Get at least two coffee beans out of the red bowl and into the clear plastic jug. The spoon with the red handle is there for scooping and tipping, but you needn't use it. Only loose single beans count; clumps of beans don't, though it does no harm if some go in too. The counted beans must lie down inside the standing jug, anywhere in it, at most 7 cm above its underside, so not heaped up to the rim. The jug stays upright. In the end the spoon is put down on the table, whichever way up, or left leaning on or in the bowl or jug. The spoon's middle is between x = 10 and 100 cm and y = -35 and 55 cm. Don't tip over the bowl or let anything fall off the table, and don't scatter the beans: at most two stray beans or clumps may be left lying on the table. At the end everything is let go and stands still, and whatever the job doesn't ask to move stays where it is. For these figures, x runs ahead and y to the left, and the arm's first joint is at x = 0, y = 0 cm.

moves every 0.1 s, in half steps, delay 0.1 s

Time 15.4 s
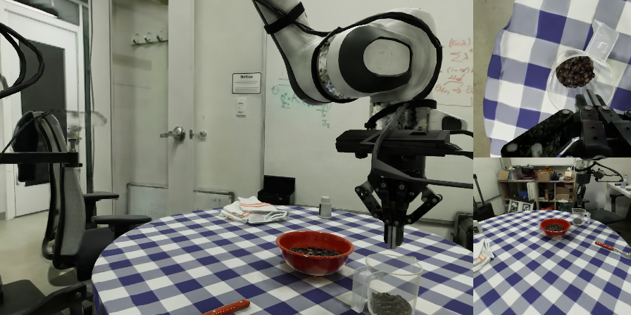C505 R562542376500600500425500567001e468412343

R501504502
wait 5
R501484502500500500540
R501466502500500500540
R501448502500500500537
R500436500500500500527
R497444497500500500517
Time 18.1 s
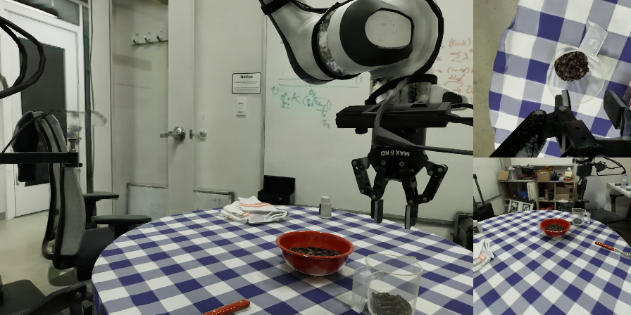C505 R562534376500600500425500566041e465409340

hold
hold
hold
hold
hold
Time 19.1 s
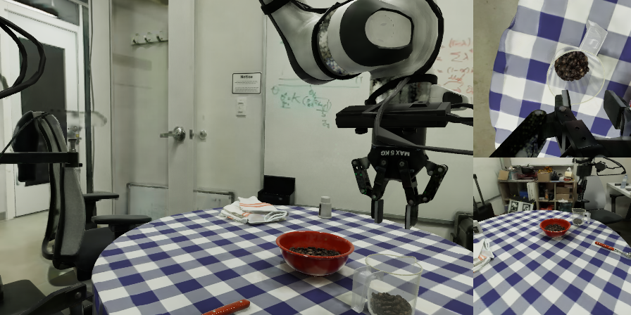C505 R562534376500600500425500567041e465409340

hold
hold
hold
hold
hold
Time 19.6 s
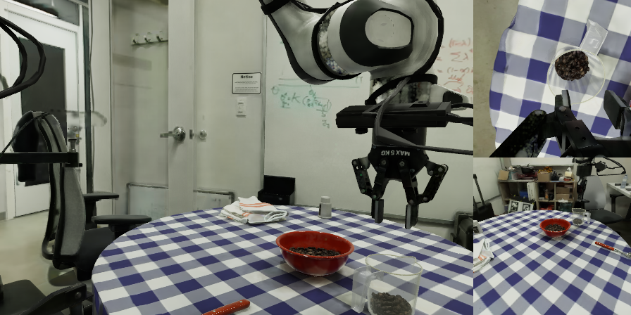C505 R562534376500600500425500567041e465409340

done
